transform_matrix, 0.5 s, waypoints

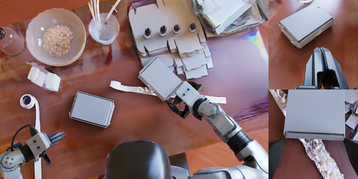R 253 -150 30, 53 44 -73, 66 -75 3, 81. L 159 231 74, 36 -79 -50, -91 -41 -1, 0. Camera 118 11 1029, 16 -2 -99, -12 -99 0
right matrix: 0.535 0.661 0.525 0.253 0.499 -0.749 0.435 -0.150 0.682 0.029 -0.731 0.030; gripper: 0.081
left matrix: 0.203 -0.910 0.362 0.159 -0.455 -0.415 -0.788 0.231 0.867 -0.005 -0.498 0.074; gripper: 0.000

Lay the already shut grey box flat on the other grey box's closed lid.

right matrix: 0.524 0.663 0.534 0.255 0.494 -0.748 0.443 -0.149 0.694 0.032 -0.720 0.034; gripper: 0.082
left matrix: 0.209 -0.910 0.359 0.159 -0.459 -0.415 -0.786 0.231 0.864 -0.001 -0.504 0.074
